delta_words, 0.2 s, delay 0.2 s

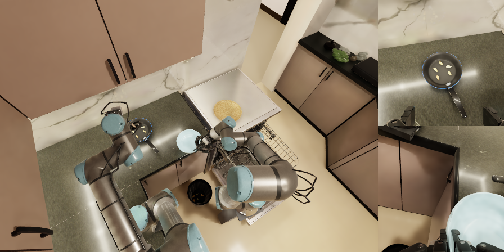R 50 1140 518, -60 78 -21, -58 -24 78, 9. L -304 827 491, -13 88 45, 95 -2 31, 88. Camera 1960, 0 85 53, 100 0 0

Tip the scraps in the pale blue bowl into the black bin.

R left 49 down 7 away 151 tipnear 1 cw 28 tipleft 4 close 9
